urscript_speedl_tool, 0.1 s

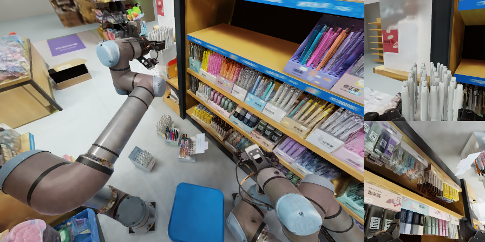R 272 544 305, 5 50 87, -100 5 2, 88. L -125 266 747, 43 20 88, 90 -1 -44, 67. Camera 966, -2 76 65, 100 3 0

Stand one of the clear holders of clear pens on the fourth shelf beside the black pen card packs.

speedl(in_tool([0.000, 0.000, 0.000, 0.00, 0.00, 0.00]), a=5) # right
rq_move(0) # right
speedl(in_tool([0.184, 0.096, 0.037, -0.71, 0.00, 0.16]), a=5) # left
rq_move(175) # left
